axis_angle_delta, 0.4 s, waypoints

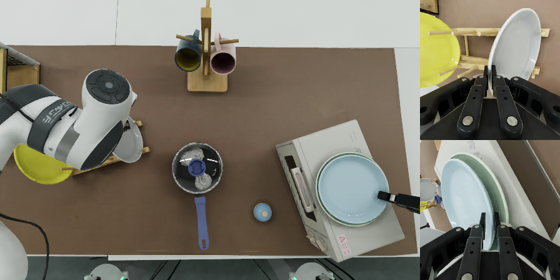R 371 -477 237, 23 64 -74, -25 -69 -68, 16. L 544 311 184, -13 42 -90, 27 -86 -44, 7. Camera 451 0 864, 12 -1 -99, 0 -100 1

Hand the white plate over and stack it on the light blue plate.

right position: -0.8 -1.9 4.1; rotation: 0.45 -0.75 -0.48 0.2; gripper: 1.6
left position: -0.1 0.3 4.3; rotation: 0.03 0.74 -0.67 0.7; gripper: 0.0
